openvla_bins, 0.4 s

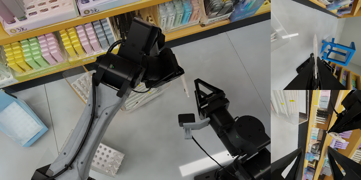R 180 -2 602, -39 -77 50, -26 -43 -86, 65. L 118 -50 580, 76 3 65, 60 -40 -69, 8. Camera 792, 0 -31 -95

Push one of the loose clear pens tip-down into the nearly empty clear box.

127 128 129 128 128 127 169 128 128 127 128 129 128 0
